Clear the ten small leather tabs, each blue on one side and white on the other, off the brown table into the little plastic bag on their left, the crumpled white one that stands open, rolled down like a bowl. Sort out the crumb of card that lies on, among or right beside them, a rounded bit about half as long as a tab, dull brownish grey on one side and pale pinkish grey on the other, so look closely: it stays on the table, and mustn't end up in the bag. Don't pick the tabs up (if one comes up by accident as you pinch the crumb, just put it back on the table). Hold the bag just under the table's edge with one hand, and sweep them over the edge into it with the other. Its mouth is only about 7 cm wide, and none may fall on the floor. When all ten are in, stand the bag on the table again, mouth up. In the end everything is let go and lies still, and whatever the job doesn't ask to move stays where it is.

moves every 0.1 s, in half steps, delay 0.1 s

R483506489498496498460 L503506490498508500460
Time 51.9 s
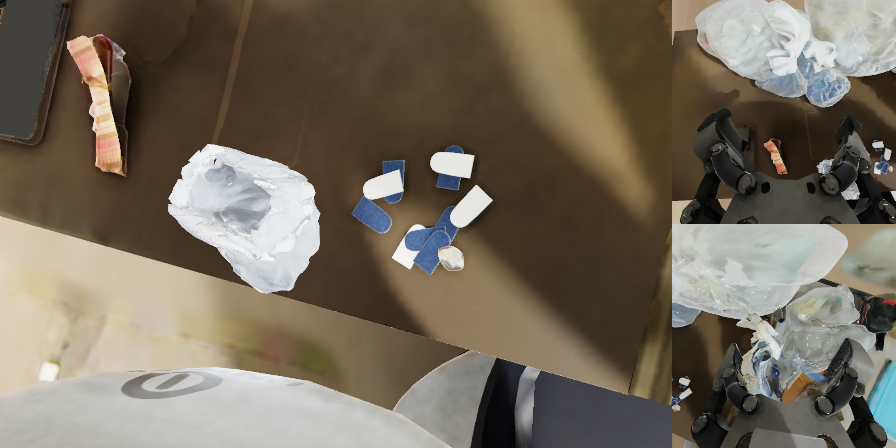C565 R515655327494558581600497509121e524649204 L366650334524559577595501469121e361642213

R469514480494490496460 L505510482498518500460
R433530456488480493460 L506524462494532502460
R410538439483474489460 L509532445492544504460
R394544430481468489460 L506540436488552505467
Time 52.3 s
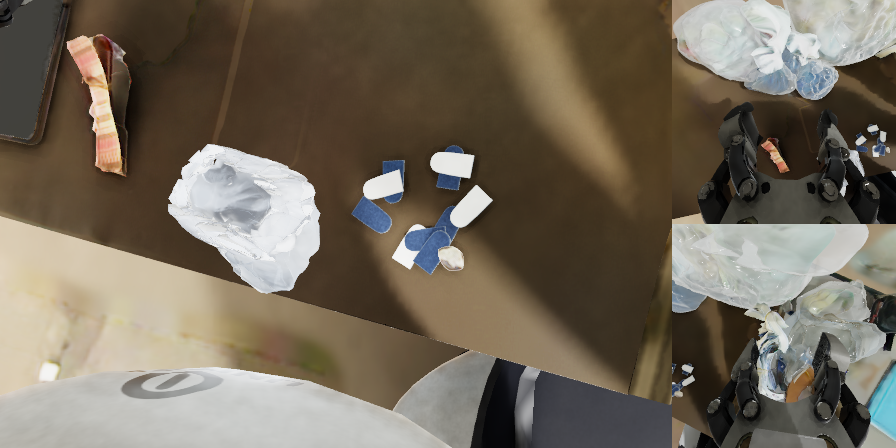C565 R503660319488565575598494521063e524649201 L369653327541561568585501447063e355639211

R394544430483468489469 L508542431488554505481
R392546428481468489485 L506544432488554507495e407436489
R388548426479466489495 L512544429488556505500e382402495
R386546426481466487500 L510546427486558507500
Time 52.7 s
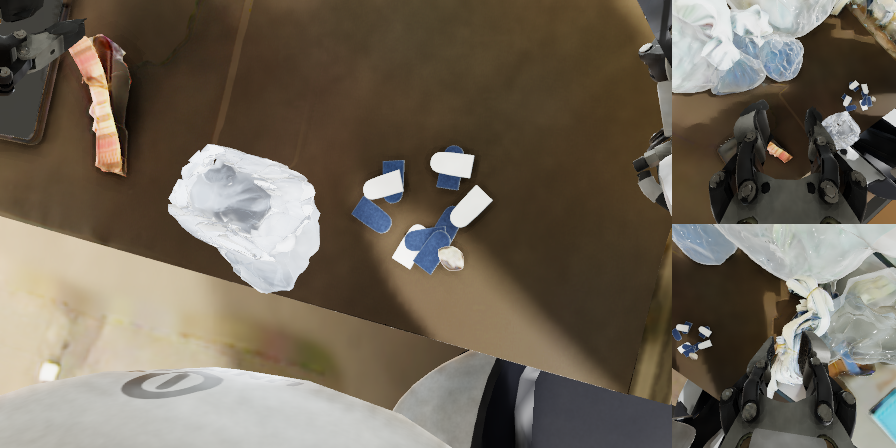C565 R482670304478576561589491544033e523649198 L373660314563565543557499418045e337625210

R386544428481468487500 L510550427486556507500
R384544426481466489500 L508554419484560509500e395292592
R386542428481466491500e473508524 L509556409482566509500e440318615
R388544428481468489500 L499552408484568509500e474356618
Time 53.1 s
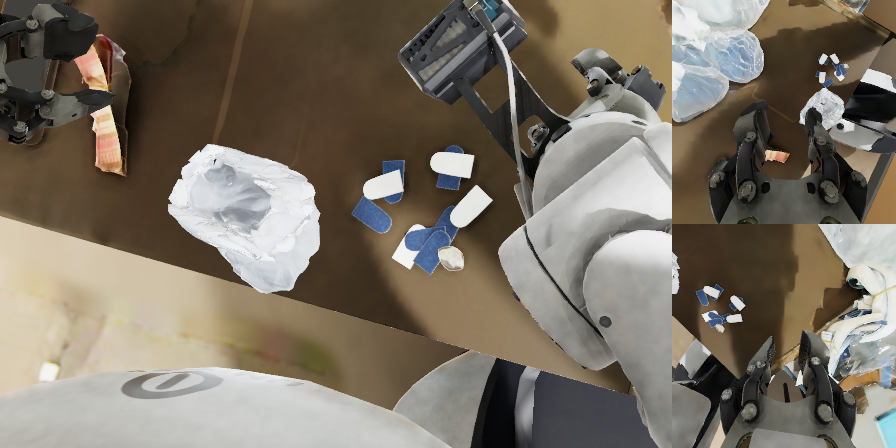C565 R462678291473584547578490562033e520650200 L378666304572567519529495405045e319600218

R390544430481468487500 L493548402484574509500e499378628
R400548435481466489500 L482552387484584509500e514388637
R415552445483468489500 L469556372483594513500e526402641
R437564453481470489500 L456560360481602515500e534412640
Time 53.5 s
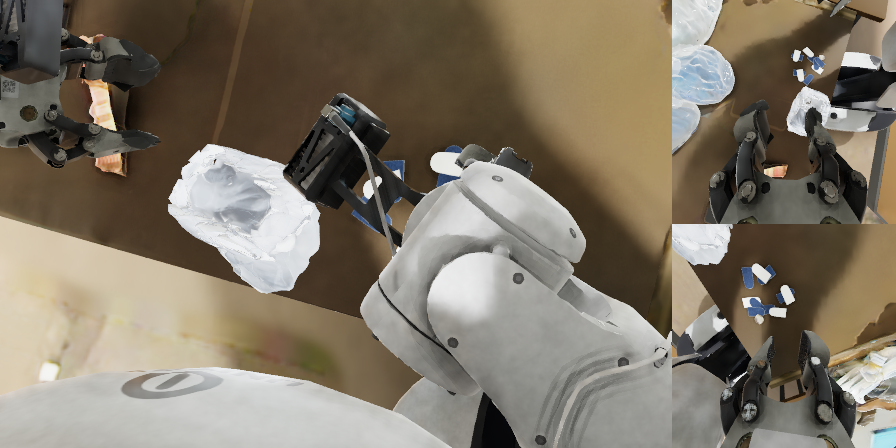C565 R440689276472592527559494581033e511651206 L387672295574567496501492400045e318590234

R452570461481468489500 L450560353479608517500e544424642
R473554475487478491500 L439550367479600521500e545430628
R481536487492486492500 L430538390481584521500e544434610
R490516495496492496500e499500520 L432520430487558519500e532446576
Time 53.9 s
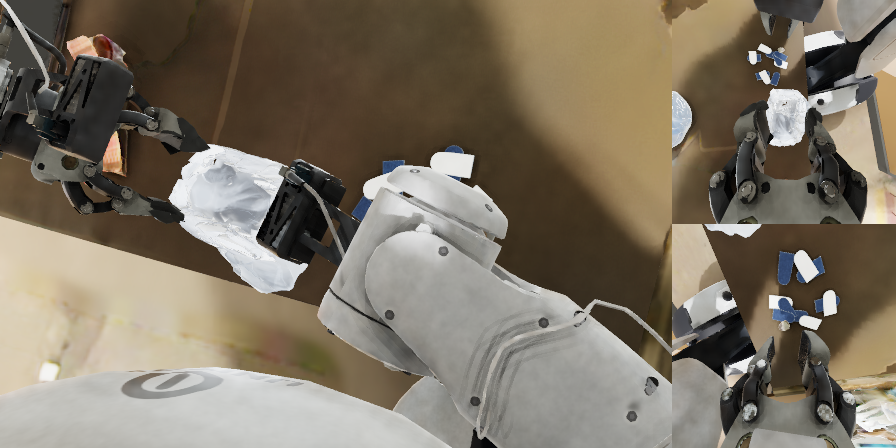C565 R434700270475596513545499589033e507652210 L389680281566567466466487407045e321586246

R496504500 L450506471495528514500e518466539
L482500499500506506500
hold
hold
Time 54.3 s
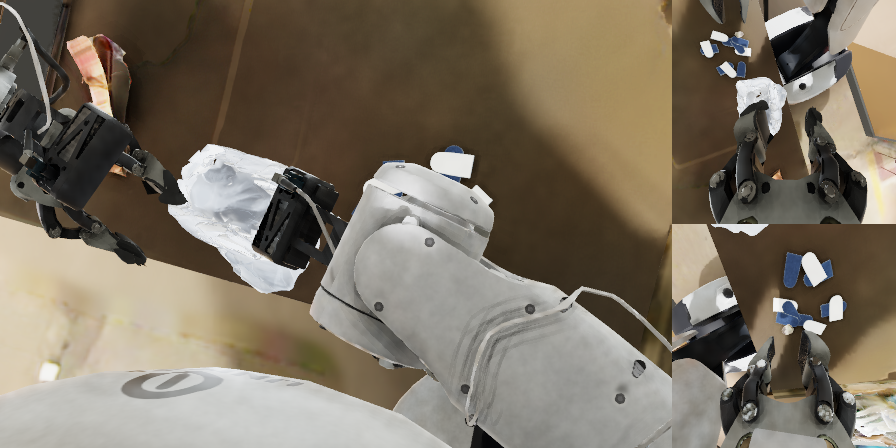C565 R433701270475596512543500590033e507652213 L381681275554570452450481415045e325580255

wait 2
R502504500 L504502500
R500510500 L508508498
R500512500 L508510496
R500514500 L508512496498498500500e511492517
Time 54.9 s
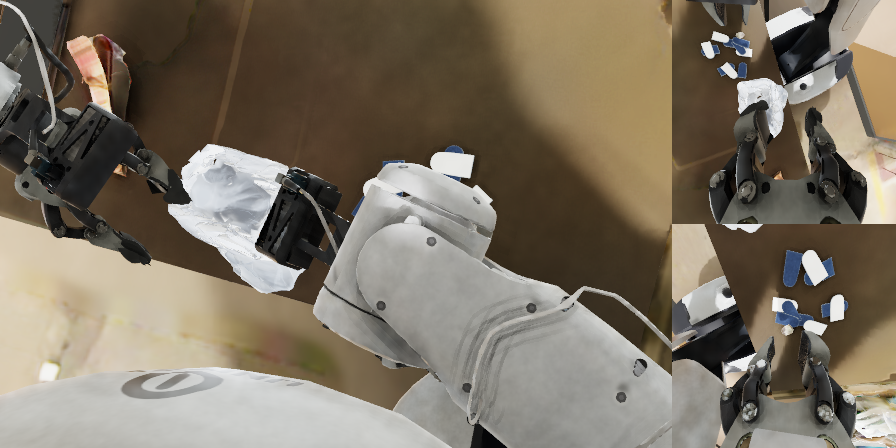C565 R433703270475596512543500590033e507652213 L382682274554570453450481415045e326580256

R500514502 L508512496e513488521
R500514500 L500512496
R500512500 L502510498
R500512500e511500511 L506510498502498500500
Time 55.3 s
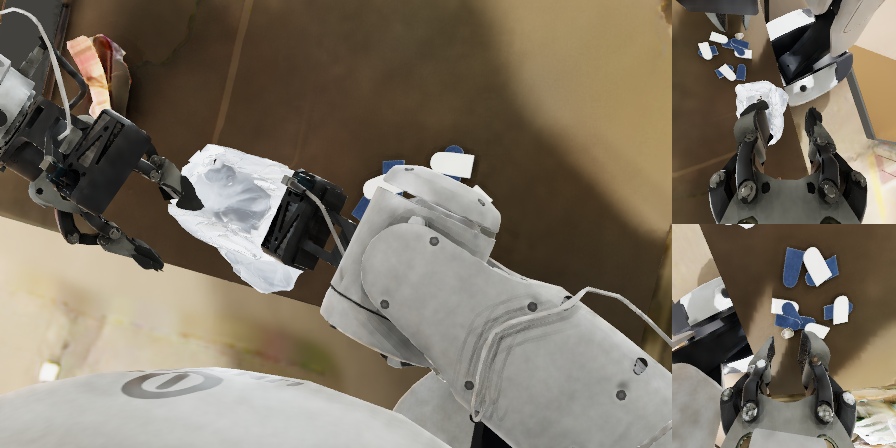C565 R433705270475596512543500590033e508652213 L384684274555569453451480415045e327579258

R500514502e513500513 L508512496e511490515
R500510504 L508512494e515488521
R500508502 L504512496498500502500
R500506500 L504510496
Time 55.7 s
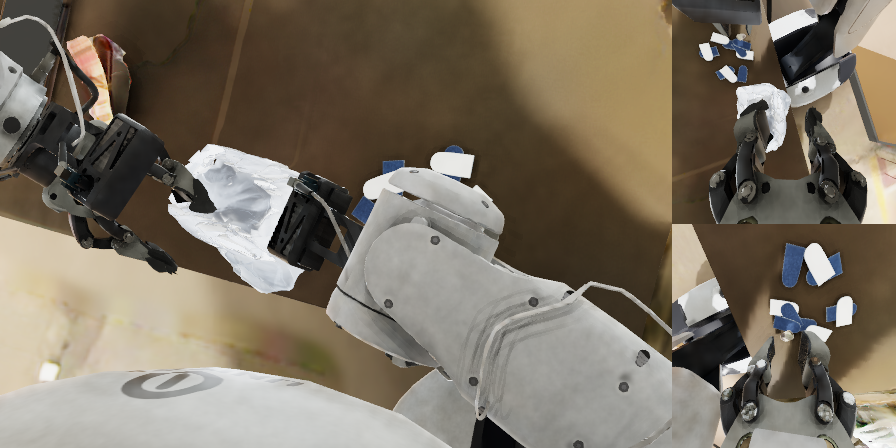C565 R433707270476596512543500590033e509651214 L386686273556569454452481414045e329578261

R500508500 L502512498
R498510500 L500516498
R500508500 L498512498e515492519
R500506500 L500512498e517490521
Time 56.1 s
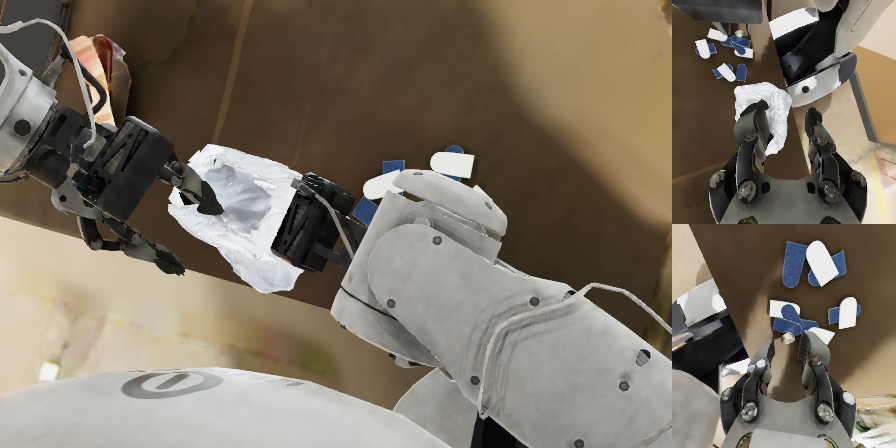C565 R433709270475596511543500590033e509651215 L386688273556569454452481414045e330579262

R500508502e511500509 L496512500
R500508500e511498511 L496510500
R502508502 L498512498
R500500500 L500500500
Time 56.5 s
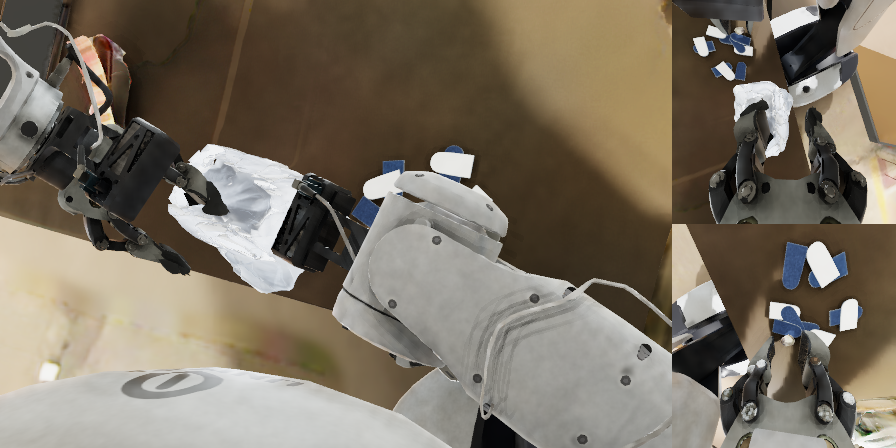C565 R432710270475596512543500590033e510651216 L386690273555569454452481414045e333578265

R500500500 L500500500
hold
hold
hold
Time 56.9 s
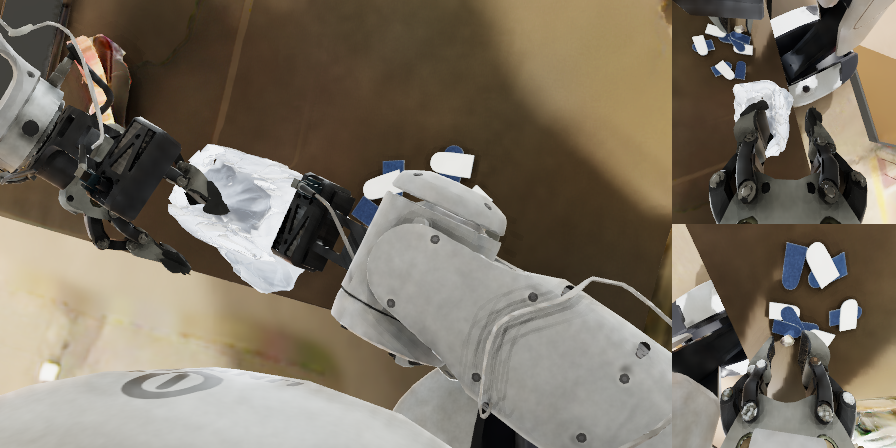C565 R432710270475596512543500590033e510651216 L386690273555569453452480414045e333579265

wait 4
R504502498 L500512500
R510502495 L500524498
R508502496 L500530496
R504502498 L500530496
R502502498500500502467 L500518498500498500460
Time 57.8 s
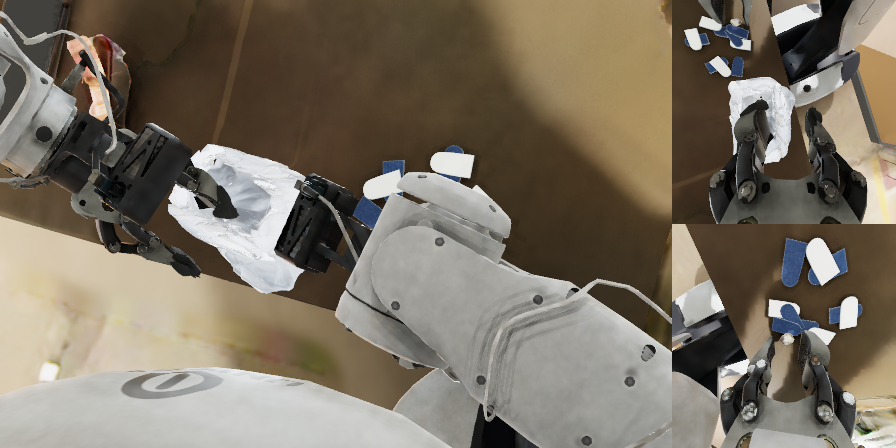C565 R433710270475596512543500590033e511651216 L386696273555569454452481414045e334582267

R502502498500500502467 L500506498500498500460
R504502498500500500480 L498500500502500500468
R502502498500500500484 L498500500502500502476
R502502498500500500484 L498500500500500502476
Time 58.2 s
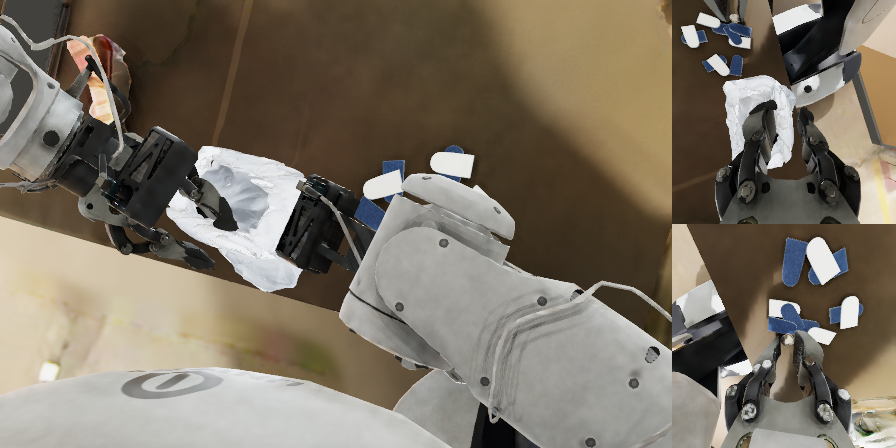C565 R433710270475596512543500590016e511651216 L386696273556569454453481414025e335583267

R502502500500500500484 L498500500500500500476
R502492500 L498492500
R502482500 L498484498
R498468500 L498476500e498474500
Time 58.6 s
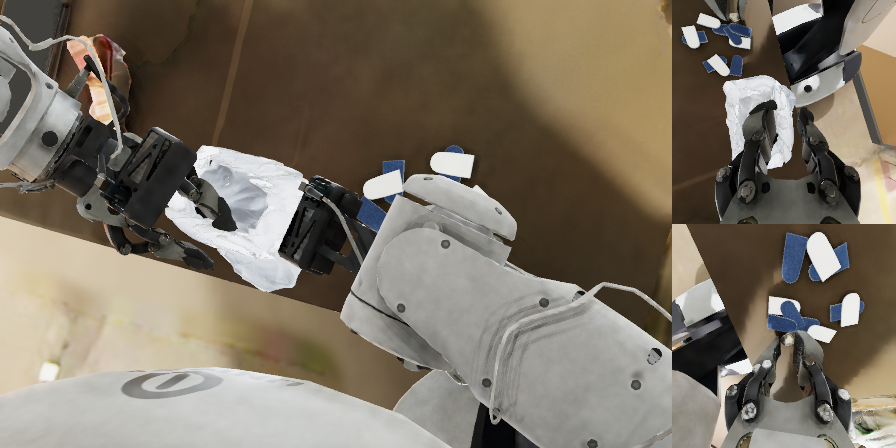C565 R434709269476596512543500590016e512651216 L386695273556569454453481414025e334581267

R494462502e507498518 L498472500e498470500
R492474502e507498518 L500480502
R496488506 L502492502
R496494502
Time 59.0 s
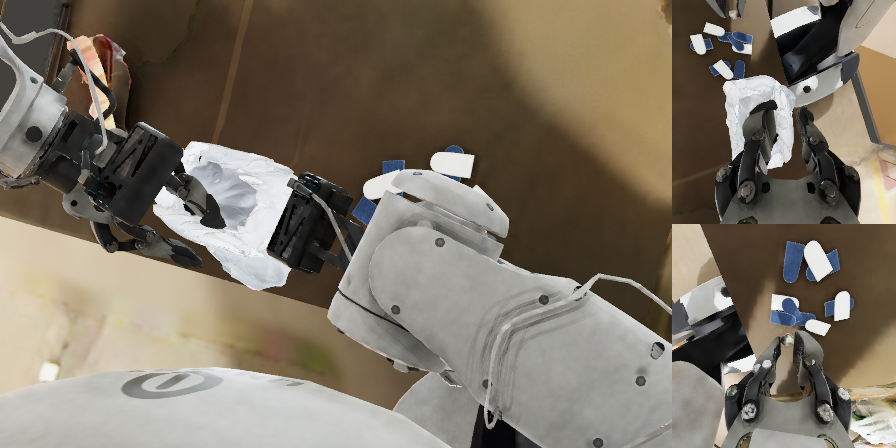C565 R434705269475596512543500590016e513651217 L386691273556569454453481414025e334578266

R496494502
R494494502
R494494502
R496496502
R496496502
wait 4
R517502519 L499500486504498500490
R534504538 L500502472506494498490
R562510567 L503502438512488493490
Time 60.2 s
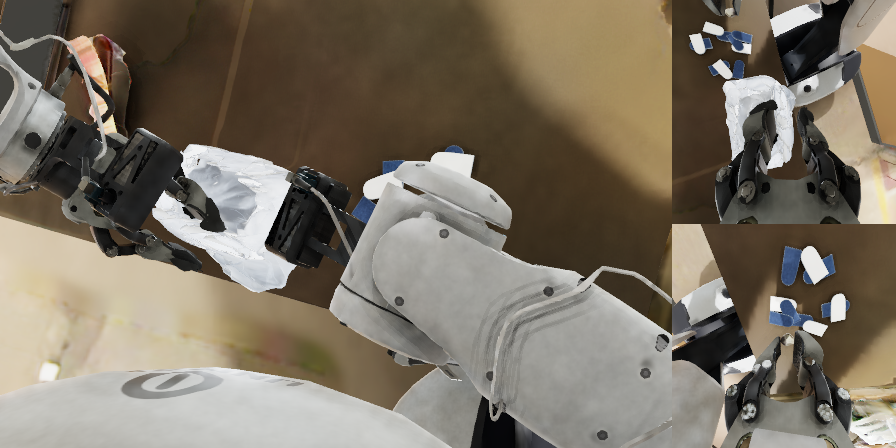C565 R436704273474596512543501590016e515651219 L386692270557570457454483413025e330577262

R575512582 L505504414518484493490
R575518580e545484548 L506504393520482491490
R562520569e541484546 L510502391521480489490
R540522538 L510506391519480489490
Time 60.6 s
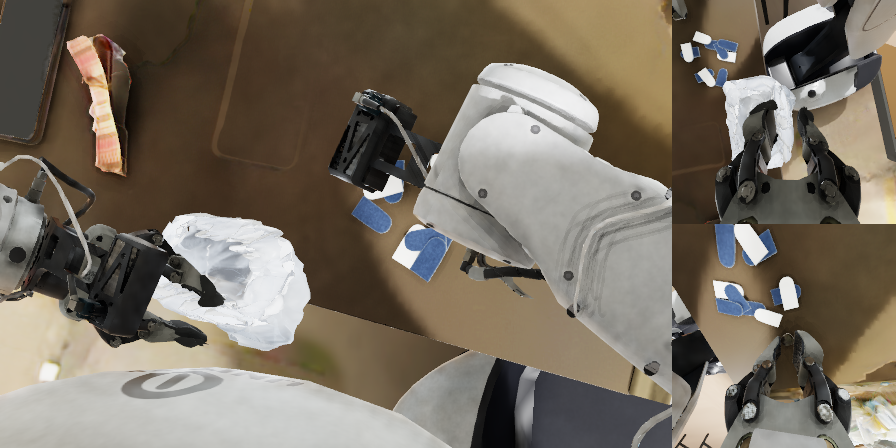C565 R447706285474596512543501590016e520649225 L386693255564572473463498407025e321577247

R517522515 L510510395519480489490
R504516500 L509536413519486489490e492520466
R504508500 L508558431518490491490
R502502500500500498516e515492517 L507586452518498495490
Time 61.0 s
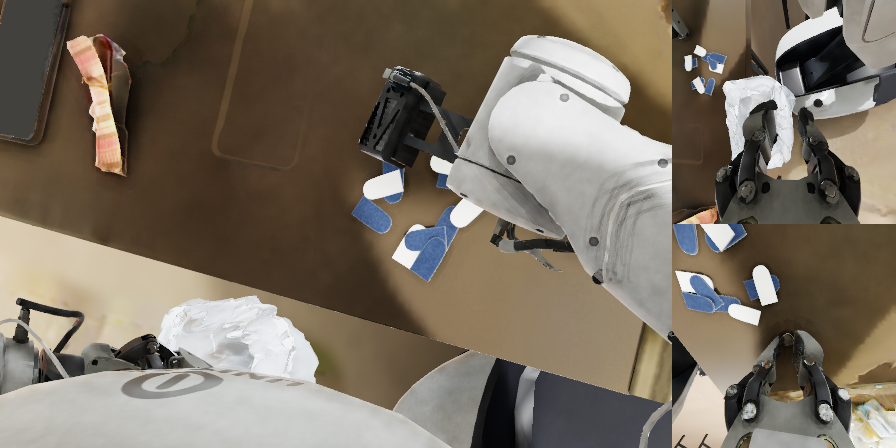C565 R450709289474596512543500590016e523648228 L389700238572569496476519405025e318582236

R502502500500500498516e517490519 L508602462516502495490
R508502504502498498514 L517604473514504495490
R506502502 L523600479512502495490
R504490498 L538584496508502498490
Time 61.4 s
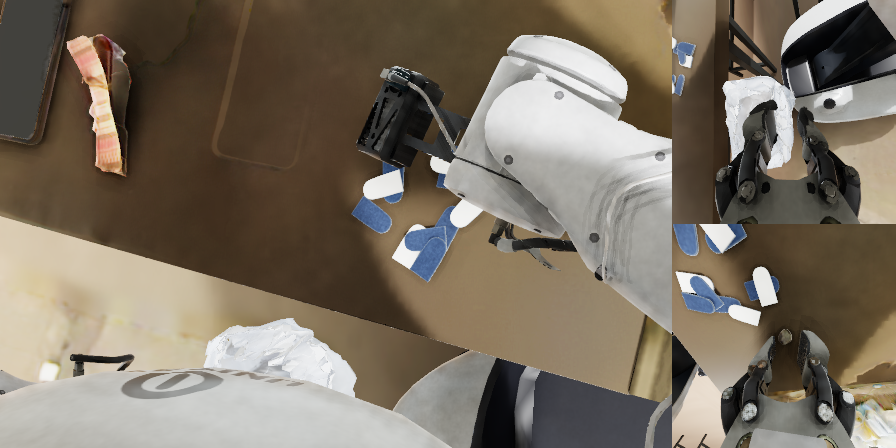C565 R450709289475596512543500590031e524647230 L391719235574567505478532408025e326599248

R502478498 L549574509e544576506
R479474511496488504468e504484542 L565548520502502496490e538556504
R459476522494476508468e494478566 L573530520
R442488539494464508481 L581514514500500494490
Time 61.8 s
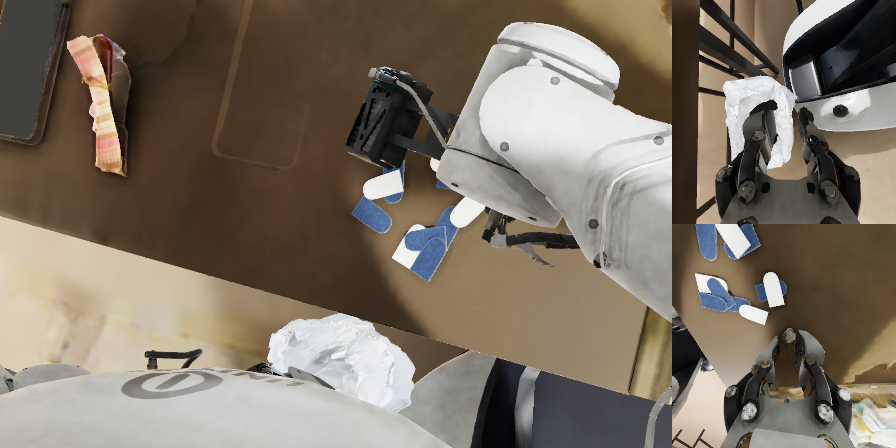C565 R446705290471596507535504594000e522645235 L403730238575566505477533408025e335612250

R426500540493456510500 L587502513498500492490
R436512536493464510500 L583498509498500494490
R454518531494474506500e461470560 L583496509500500494490
R481514517496488502500e484478541 L562496507500502494490
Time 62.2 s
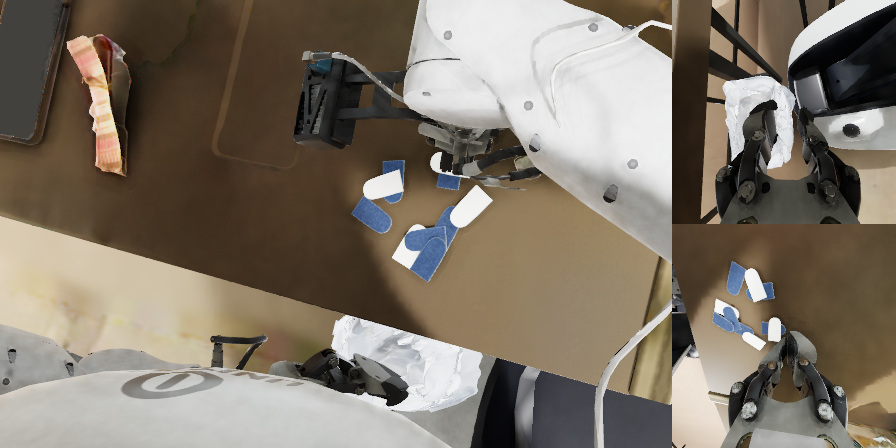C565 R433707295464593493508511599000e515641247 L418730241577563505479533408025e340617253

R497502510 L542498502e510514495
R502500504 L518500501e502508492
L508500500
hold
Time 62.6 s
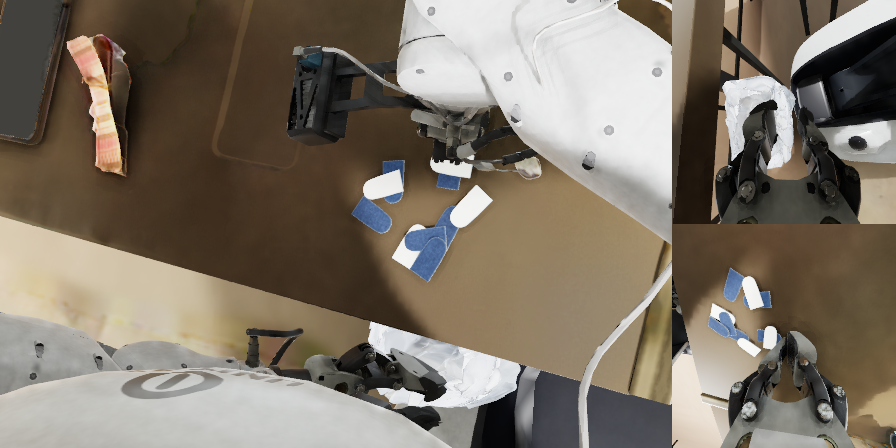C565 R432708297464593492507511599000e514639250 L424730241578562504479533408025e342619253

hold
hold
hold
hold
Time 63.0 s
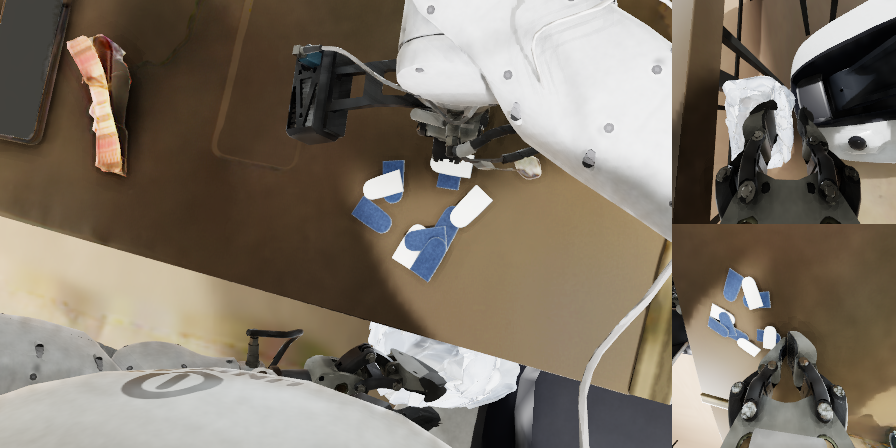C565 R432708297464593492507511599000e514639251 L424730241578562504479533408025e342619253

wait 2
R500504500
R500508500
R500510500
R500510498
R498508498
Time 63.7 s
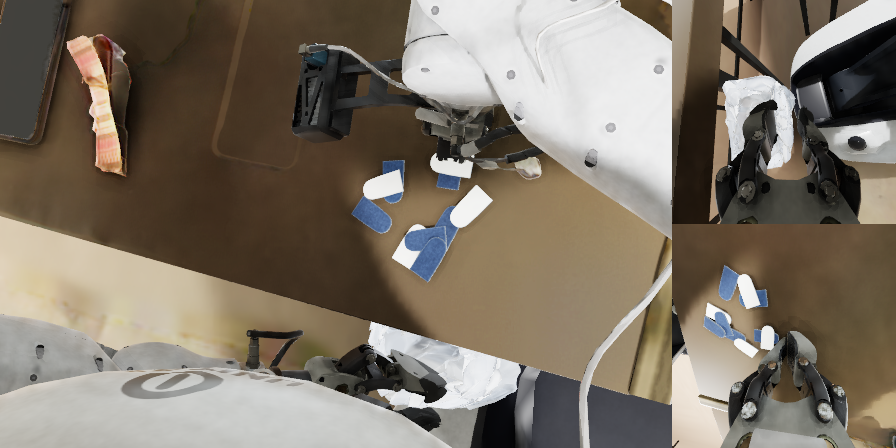C565 R433709297464593493508511599000e514639251 L424730241578562504479533408025e342619253

R498510498
R496510496
R500500500
R500500500500500500500
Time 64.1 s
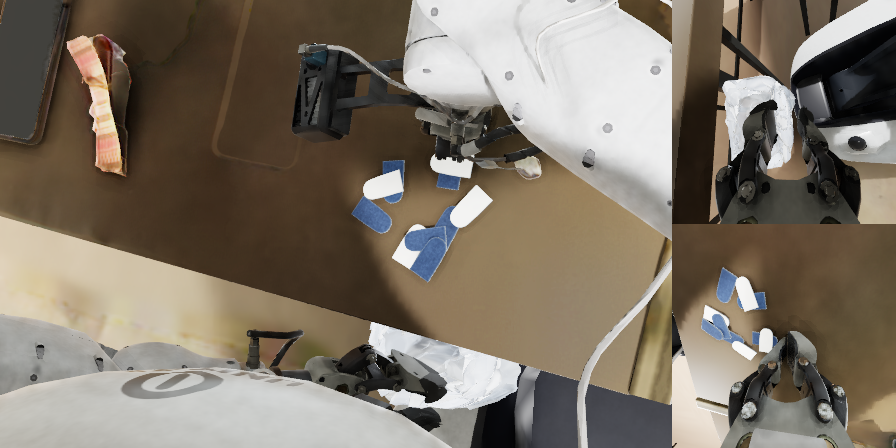C565 R432710297463593493508511599000e513639251 L424730241578562504479533408025e342619253

hold
hold
hold
hold
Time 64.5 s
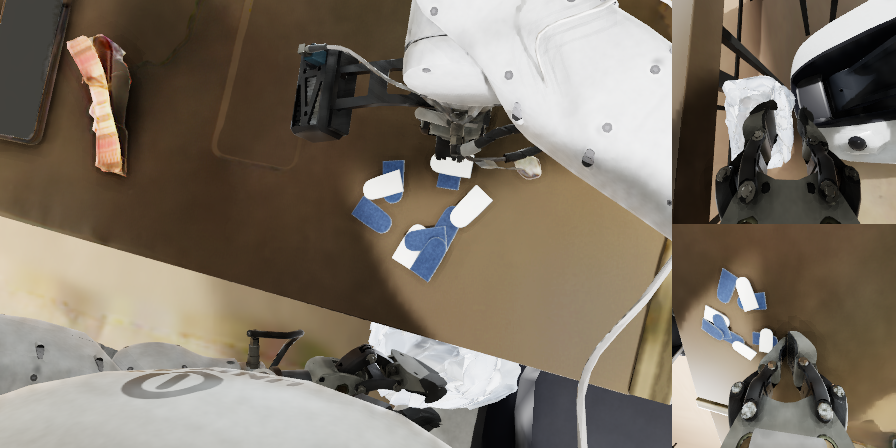C565 R432710298463593493508511599000e514639250 L424730241578562504479533408025e342619253

R501504490500502498500
R503506480
R500506462500506498500
R499506450500510498500
R495506440498510498500
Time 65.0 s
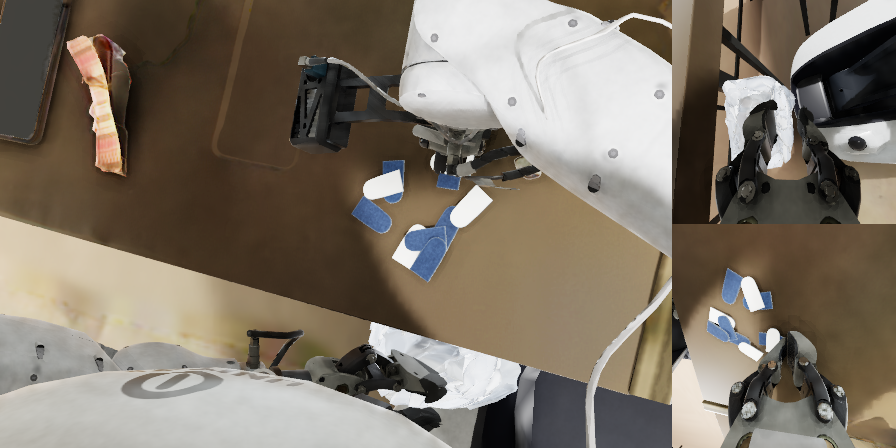C565 R432710294464593495512510599000e515641248 L424730241578562504479533408025e342619253

R495506440498510498500
R493506440498510500500e519510473
R491506440498510500500e519508475
R491506438498508498500
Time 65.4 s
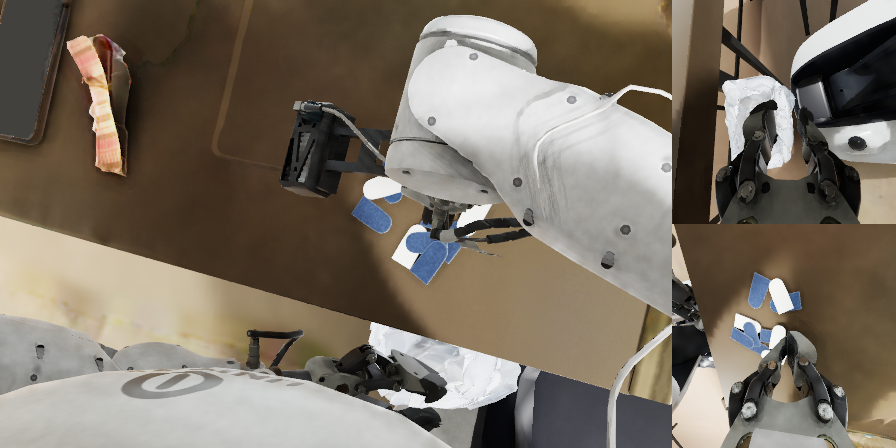C565 R430710283463593499522509597000e518644241 L424730241578562504479533408025e342619253

R488506437498508498500
R488508435496510500500
R488506437496510500500
R486506437496510498500
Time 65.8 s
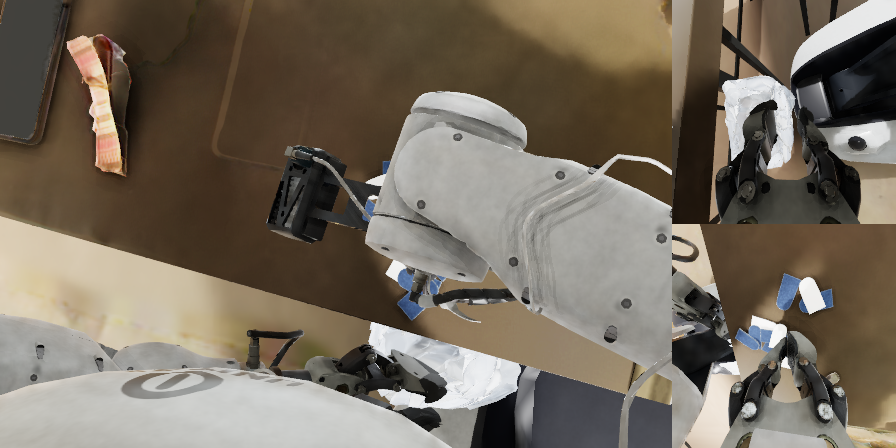C565 R428710275463593502529509595000e519646236 L424730241578562504479533408025e342619253

R484506435496510498500
R482506433496508500500e501506478
R480506433496508500500e501506480
R483508439498508498500
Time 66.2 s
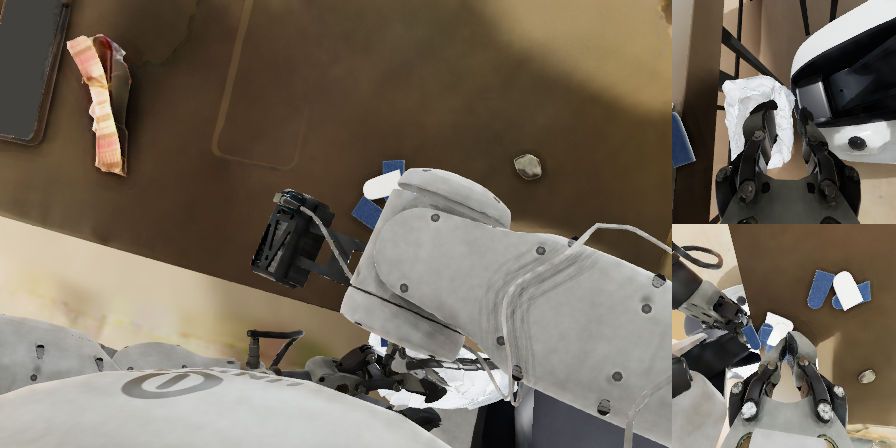C565 R425710264464593506538509592000e519648230 L424730241578562504479533408025e342619253

R480508437498510498500
R483508443494504500500
R492508456494500500500
R499496474
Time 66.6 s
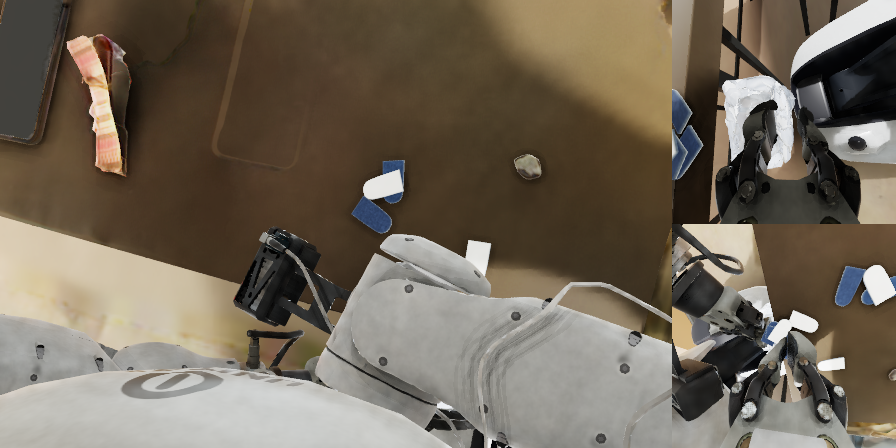C565 R422710258464593508543509590000e518649227 L424730241578562504479533408025e342619253

R501484480
R497472512e500492530
R492464544e493488548
R489474593502492500500
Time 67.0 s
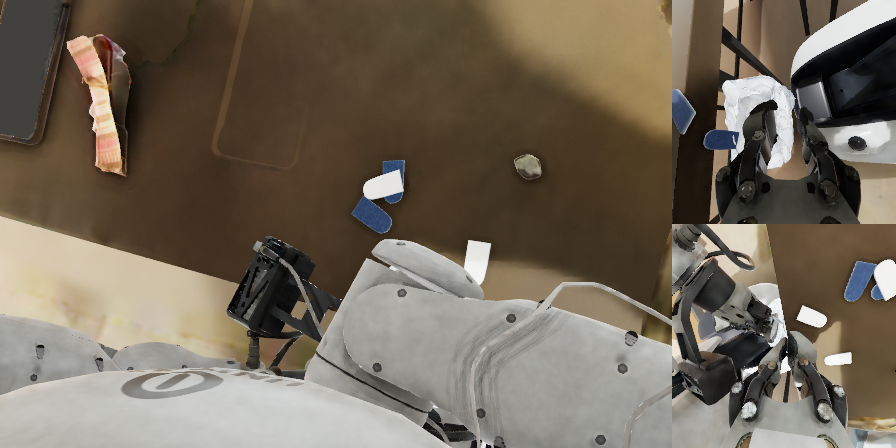C565 R422706259465593506543511590000e517648231 L424730241578562504479533408025e342619253

R485488621502484500500
R486496641502484500500
R484500641502484500500
R487500625502488500500
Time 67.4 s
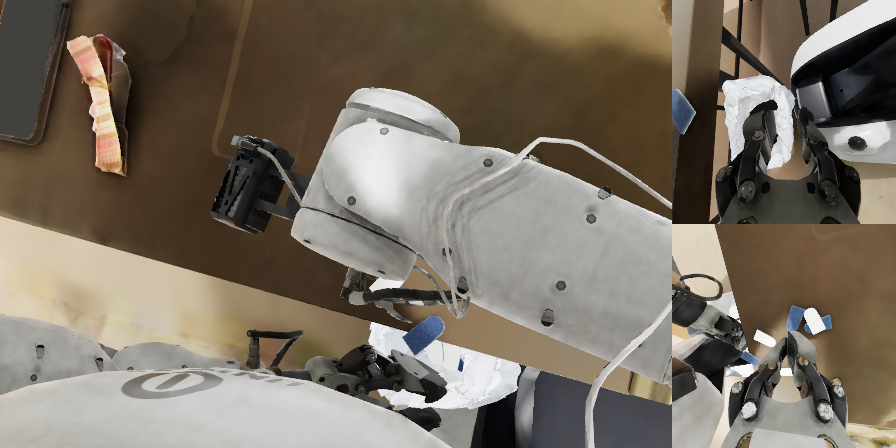C565 R419705283464593501531511595000e510643244 L424730241578562504479533408025e342619253

R490498605502490500500
R493498558502494500500
R495496522
R496498500
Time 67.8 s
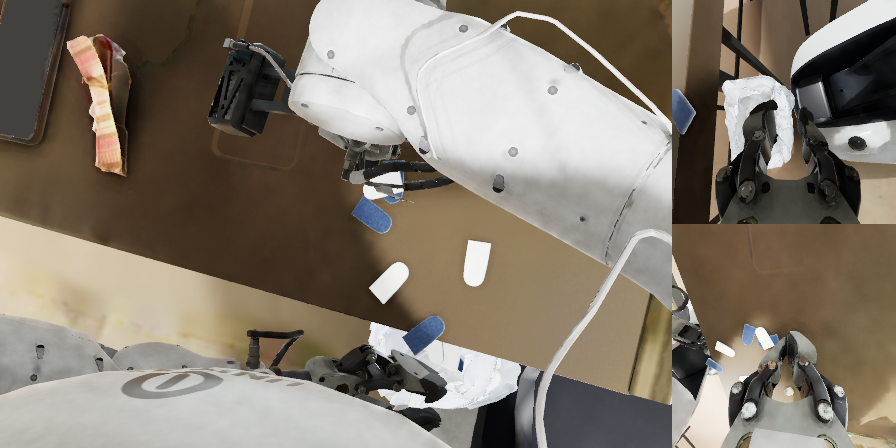C565 R418705296464593500527510596000e505638253 L424730241578562504479533408025e342619253

R496496500
R496496500
R496496500
R496498498
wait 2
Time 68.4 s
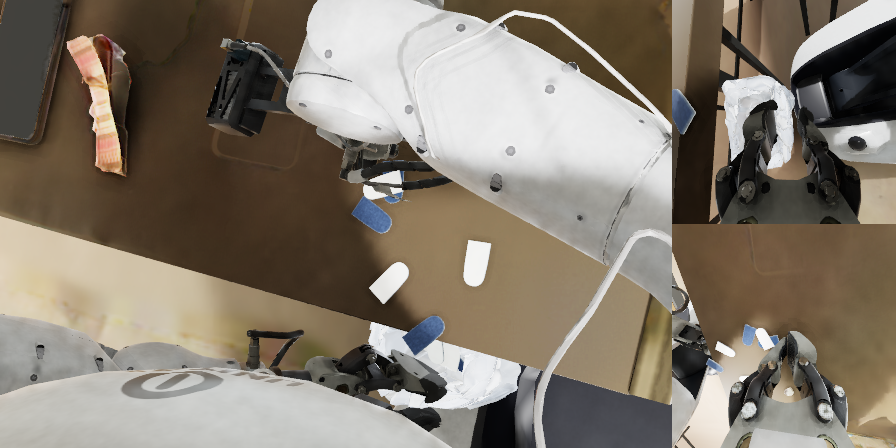C565 R417705296464593500526510596000e506638252 L424730241578562504479533408025e342619253

hold
R523500477 L502500500498500498490
R546500455 L504500500498500496490
R570508434 L504500498498498496490
R578506426 L504500498498498494490
R574506430 L506500498
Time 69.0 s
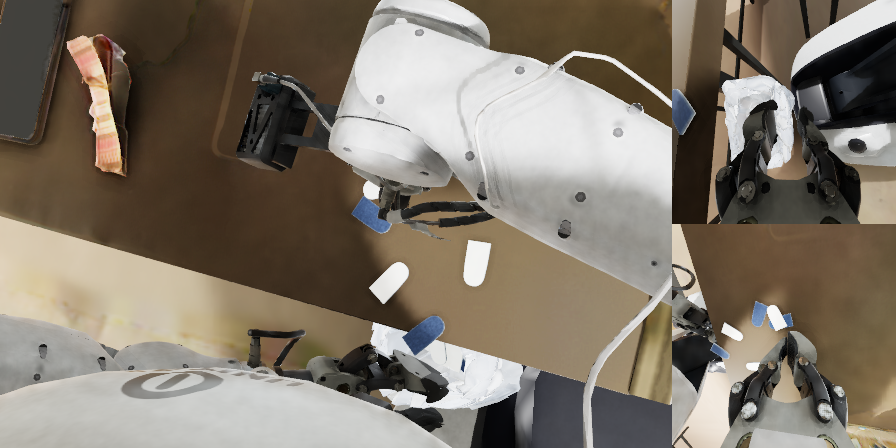C565 R428705285464593500526510596000e517641246 L425730241580560504480533408025e343620252

R567506438e578496468 L506502500500500496490
R538516464e545494487 L506500498500500494490
R515526487 L504500498
R504524500 L504500498498500496490
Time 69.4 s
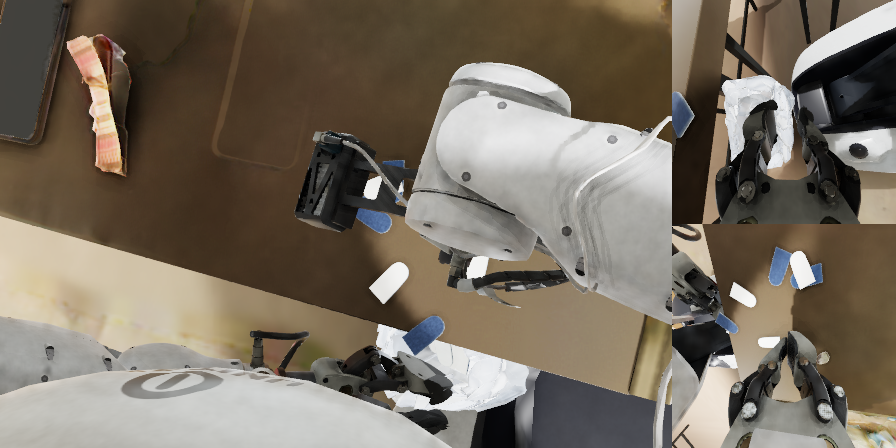C565 R436706277464593500526510596000e528641241 L425730241582558504481533408025e343621252

R504518500 L506500500
R500514492498502500500 L506502500498500496490
R499514486500506500500 L506500498498500494490
R494510472500512498500
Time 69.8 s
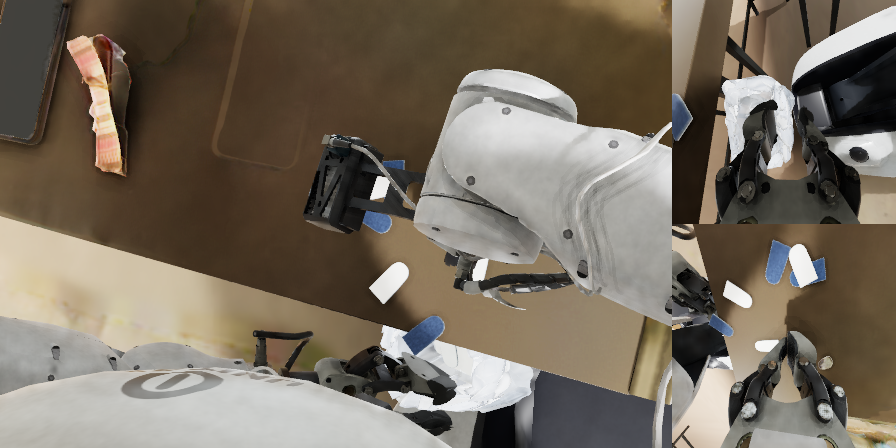C565 R436710277464593501528510595000e528642240 L427730240584555503482533407025e344622251

R490504459498516498500e503508482
R487504451498516500500e503508478
R487504453500516500500
R485504453500516500500
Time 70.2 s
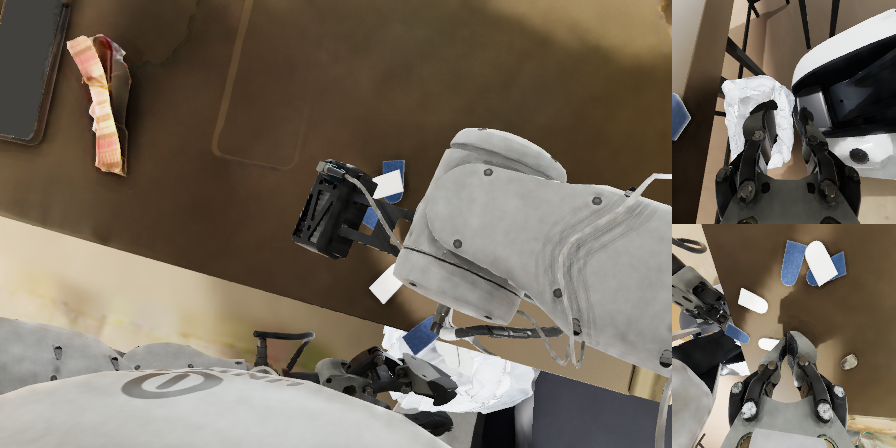C565 R433710270464593506540510591000e527644236 L427730240584554503482533407025e344622251

R483504451498514498500
R479504449498508498500
R477504451
R477504451
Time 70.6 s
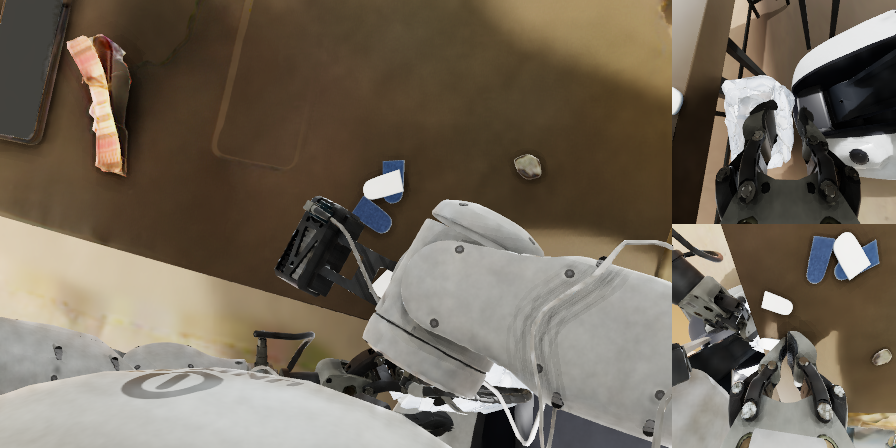C565 R429710261465593508546510588000e525646232 L427730240584554503482533407025e344623251

R477504453
R484504465
R491504478
R500490492e503496512
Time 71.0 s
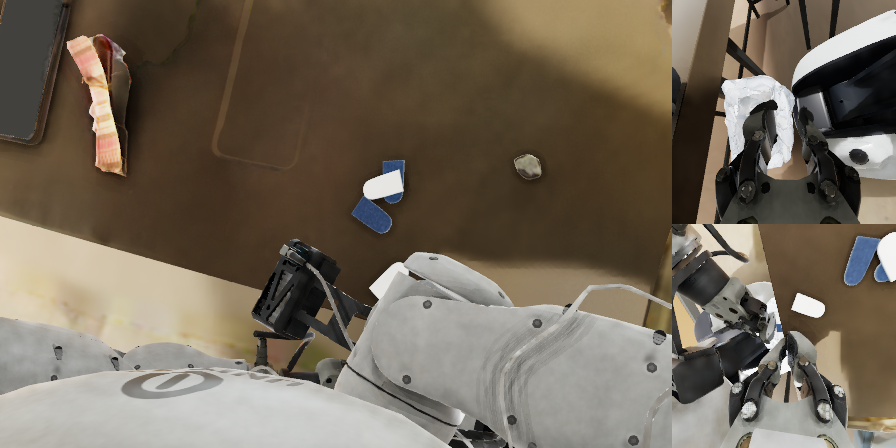C565 R425710255465593508545510589000e523647231 L427730240584554503482533407025e344623251

R502478496e507494518
R497470526
R495470548
R485478591500492500500
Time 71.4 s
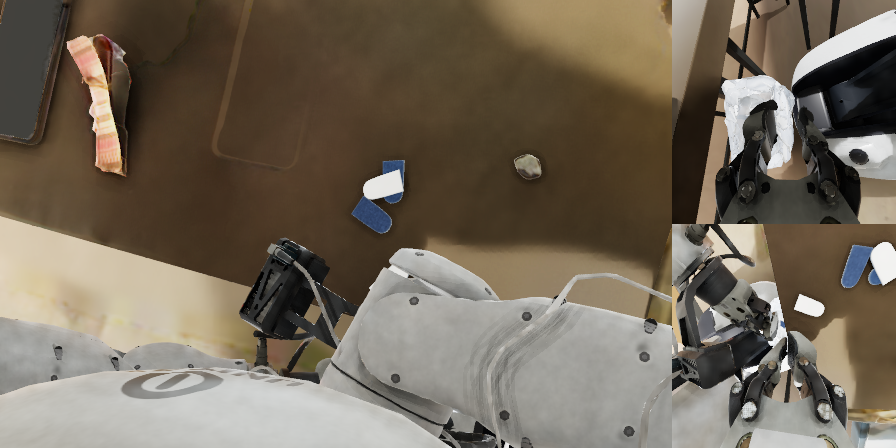C565 R425706256465593507545511589000e522646234 L427730240584554503482533407025e344623251

R479490619500484500500
R478500649504484500500
R476504652504482500500
R481504631502484498500
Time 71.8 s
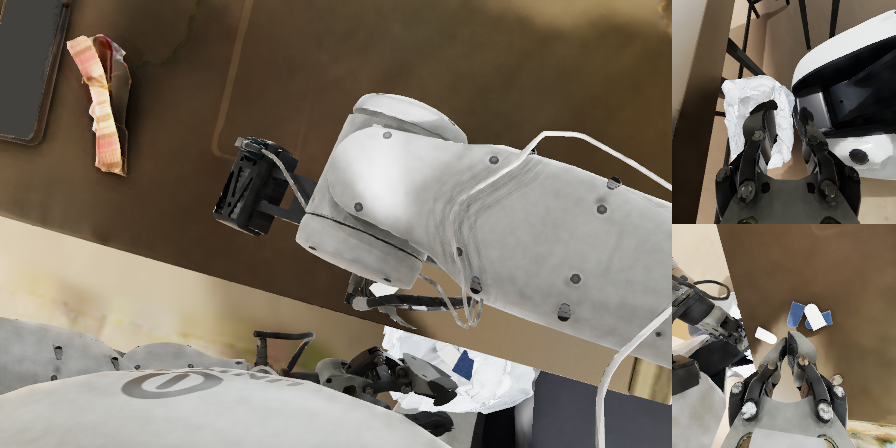C565 R420704279464593502533511594000e514642246 L427730240584554503482533407025e344623251

R484502609502488498500
R493502560
R501500524
hold
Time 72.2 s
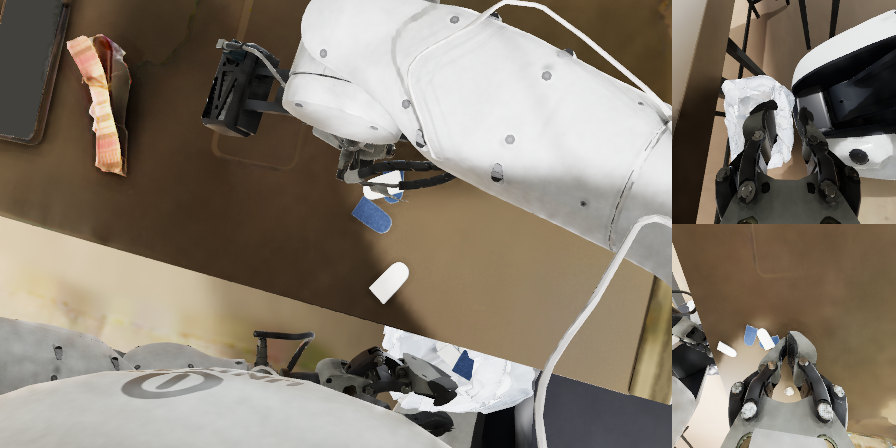C565 R417705296464593500526510596000e506636255 L427730240584554503482533407025e344622251

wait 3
R500516502500508500500 L488500503500500504490
R500530502500516500500 L476500507503500510490
R502530498498512500500 L468498510505500512490
R500520496 L470496510503500510490
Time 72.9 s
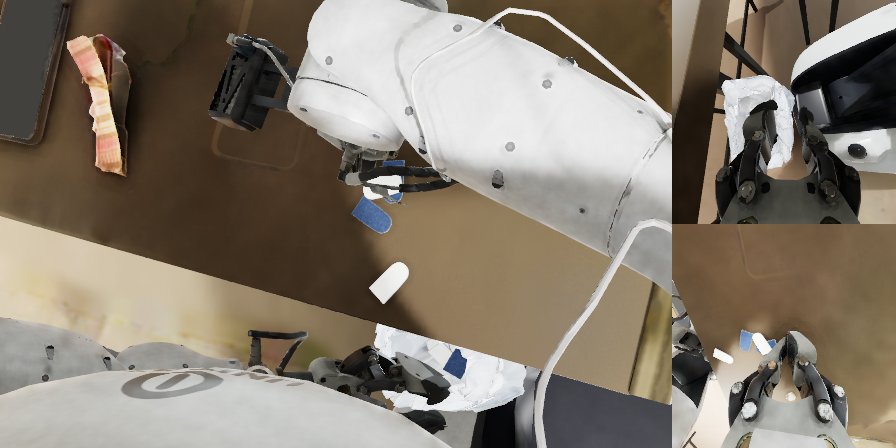C565 R417708297464593502532510594000e505637255 L423730241581558503480533407025e343620252

R498514492500498500500 L468498510503500510490
R495512484500494500500 L469500512505500512490
R492510468500488500500 L468498510505500512490
R490506457500482498500 L470496510503500510490
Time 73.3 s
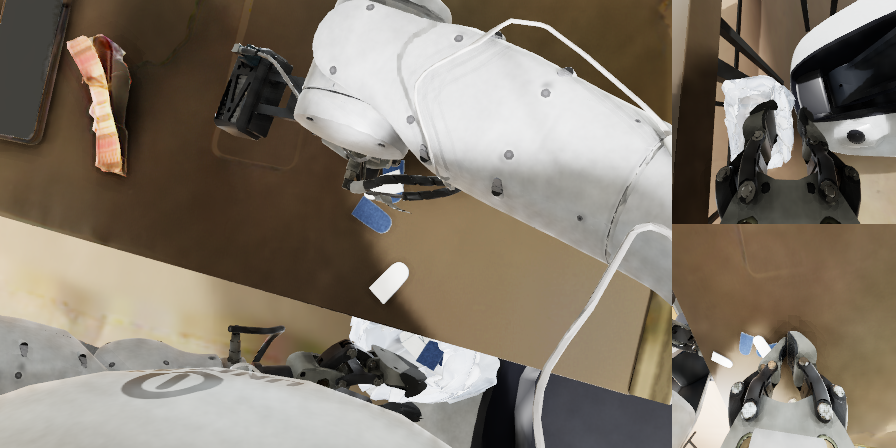C565 R416710295464593501530510595000e505637254 L418730242577564505479533408025e340617252

R491506446500480498500 L480498507502500506490
R493506448500482498500 L490500505
R495506448498482498500
R497506450498480498500
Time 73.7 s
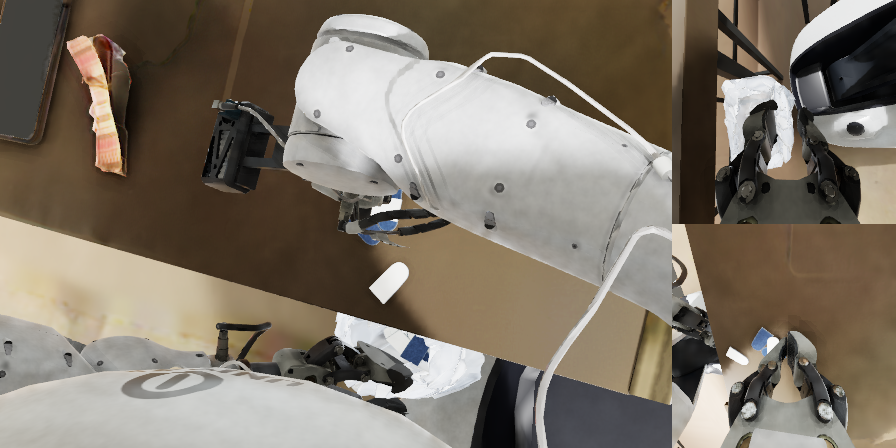C565 R413710285464593496516510598000e505638252 L416730243575566505478533408025e339615253

R499506448500482500500
R501506448500482500500
R503506448500482498500
R505506448500482498500
